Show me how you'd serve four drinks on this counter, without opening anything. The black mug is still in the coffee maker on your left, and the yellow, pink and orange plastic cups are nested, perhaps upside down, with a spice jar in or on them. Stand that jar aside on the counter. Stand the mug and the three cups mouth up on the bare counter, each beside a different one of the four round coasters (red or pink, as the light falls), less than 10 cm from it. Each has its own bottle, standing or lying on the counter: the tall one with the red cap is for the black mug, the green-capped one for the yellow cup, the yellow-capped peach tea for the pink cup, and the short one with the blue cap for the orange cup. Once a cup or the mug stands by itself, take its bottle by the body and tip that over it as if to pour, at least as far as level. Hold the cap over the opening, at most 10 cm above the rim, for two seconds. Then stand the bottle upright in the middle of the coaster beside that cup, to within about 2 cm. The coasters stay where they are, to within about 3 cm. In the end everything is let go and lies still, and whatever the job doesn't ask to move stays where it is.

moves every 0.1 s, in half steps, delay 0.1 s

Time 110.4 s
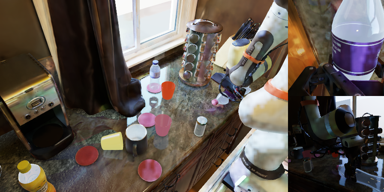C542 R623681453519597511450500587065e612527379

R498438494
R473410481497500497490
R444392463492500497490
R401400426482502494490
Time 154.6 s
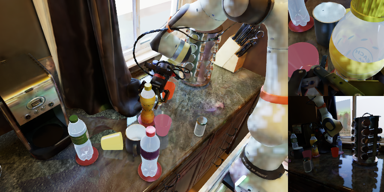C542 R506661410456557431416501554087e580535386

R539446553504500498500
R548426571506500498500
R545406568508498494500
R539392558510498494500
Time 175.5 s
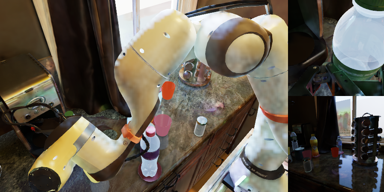C542 R440649366485558580598501518058e544545345

R556408501514476481490
R574444500528468467490
R579472502545458445490
R578482505562452429490
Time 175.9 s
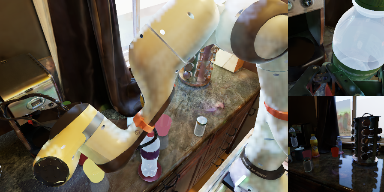C542 R444639366480554582595490530058e551537344

R574484506575450420490
R566480503579450414490
R560482504582454410490
R554482506584456409490
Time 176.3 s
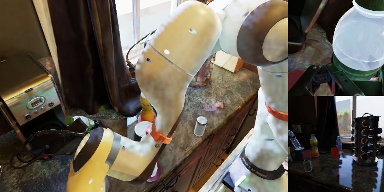C542 R456643366474532591567438541058e551538341

R551484507586462409490
R549484508588464408490
R545482505585472411490
R543480504581476417490
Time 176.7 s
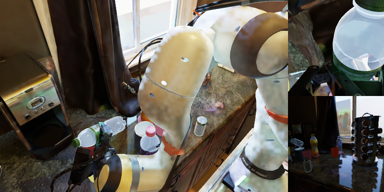C542 R463646367466512593527406522058e547541337

R533472502568482433490
R524468501557488449490
R513460499539492469490
R506456498528496484490
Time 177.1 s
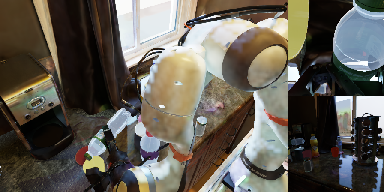C542 R468649367458498591493400495058e544545334

R501456497519498492490
R499456498516500498490
R499456498514500498490
R500456500514500498490
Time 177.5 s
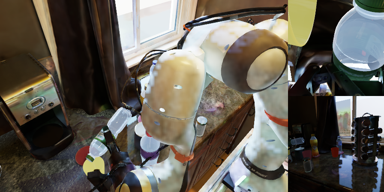C542 R468648367457495590489401489058e544545334

R499464498511500500490
R501474497
R502482499
R503490501
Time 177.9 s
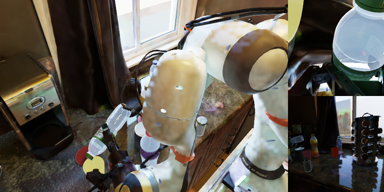C542 R468645367457491590488402485058e544545333

R503496501
hold
hold
hold
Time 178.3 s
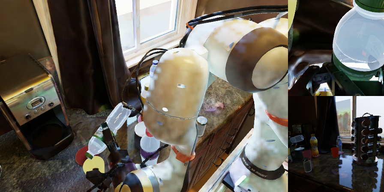C542 R468643367457490590488402484058e545544333

hold
hold
hold
hold
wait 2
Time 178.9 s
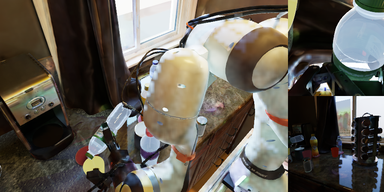C542 R468643367457490590488402484058e545544333

hold
hold
hold
hold
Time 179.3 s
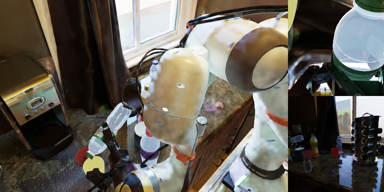C542 R468643367457490590488402484058e545544333

hold
hold
hold
hold
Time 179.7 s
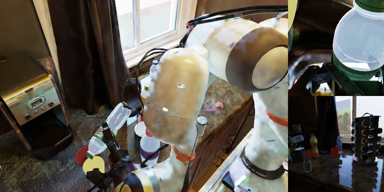C542 R468643367457490590488402484058e545544333

hold
hold
hold
hold
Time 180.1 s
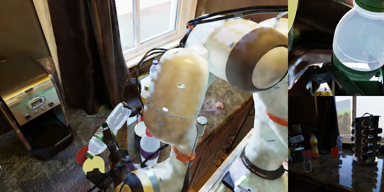C542 R468644367457491590488402484058e545544333

hold
R492500501486502514490
R484498502472502527490
R473494502454506545490
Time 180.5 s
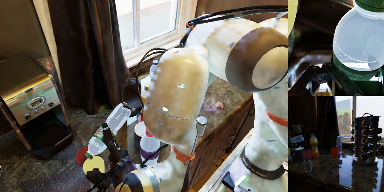C542 R468644367457492590492401487058e545544334

R466488501440512559490
R461484501431518569490
R461484499426522573490
R460490497425526576490
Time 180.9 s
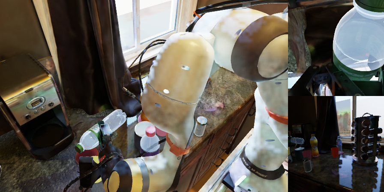C542 R461643367461509592526406521058e549540337

R460494497425528576490
R458500498427532575490
R457502496426534573490
R455506495426538573490
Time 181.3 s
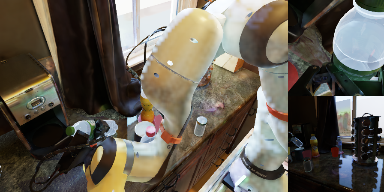C542 R455642367466528590558431543058e552536341

R454508493426540573490
R452512494430540567490
R452518494436538561490
R457536494448532547490
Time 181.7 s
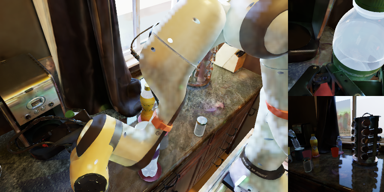C542 R448643367468548582584475548058e554535345

R458554493459524536490
R472568490474516521490
R483580490486508508490
R487570488494504502490
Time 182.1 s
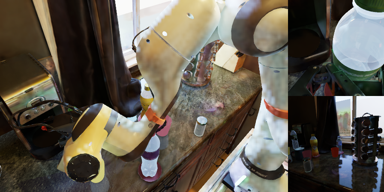C542 R444648368467557576591498541058e553536348

R485556491
R482534492
R481518495
R482508494
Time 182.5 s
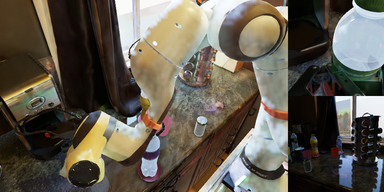C542 R444656367469558575592498540058e549539349

R483504496
R485504495
R488506496
R492508497
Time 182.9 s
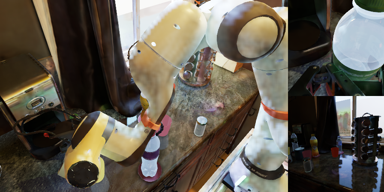C542 R443656367468558575592499540058e549540349

R497506499
hold
hold
hold
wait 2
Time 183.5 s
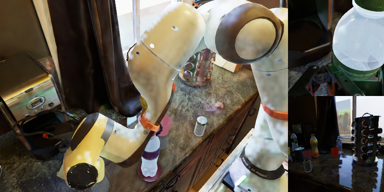C542 R442656366467557575592500540058e548541349

hold
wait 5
R500504500498500501530
R500504500498500501530
R500504500498500501530
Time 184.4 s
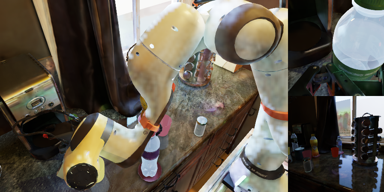C542 R442656367467557575592500540061e548541349

R502502499497498499523
R512484478499498498514
R523468456499498498505
R540444429497500497500
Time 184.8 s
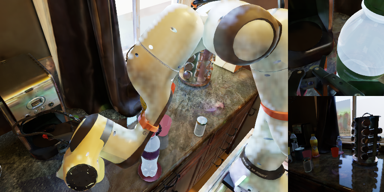C542 R441656365466557575591501541088e548540348

R560422413495502498500
R597418426489512494500
R630420447484522487500
R657438494476536484500
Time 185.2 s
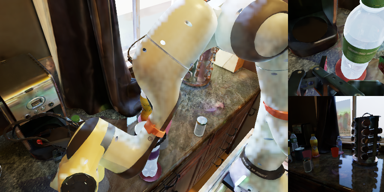C542 R445650353468561572593504538088e553536345

R670454530469546482500
R667472574464558487500
R657486604459568491500
R643502617457574496500
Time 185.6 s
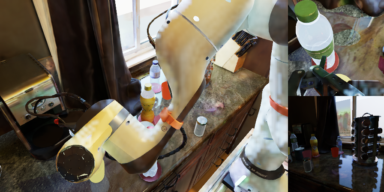C542 R465644356490574567599503511088e564528345

R632514617455578501500
R627522599460576503500
R624526581466574505500
R608524553474560504500
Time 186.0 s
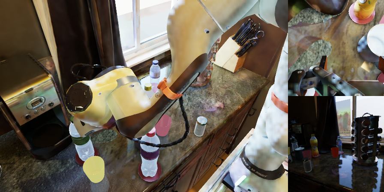C542 R483647377516587547593502464088e573525350

R591518532480548504500
R564508508488530503500
R545500493493516503500
R531496485496508502500
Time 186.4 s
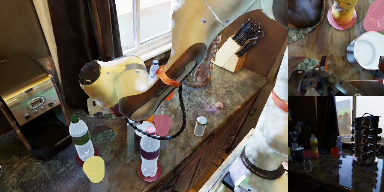C542 R491650383523590537585500448088e575524352

R527494482
R525494483
R525494483
R521494487
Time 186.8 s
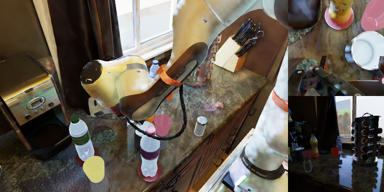C542 R493650382524590536584499445088e576523351

R514494492
R507496497
hold
hold
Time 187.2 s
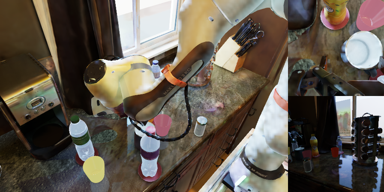C542 R495649381524590536584500445088e578522350

R496504502
R496504502
R496504502
R496504502
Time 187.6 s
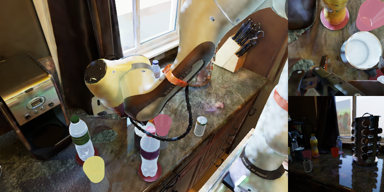C542 R495649381523590536583500445088e579522350

R496504502
R496504500
R497504499
R497504499
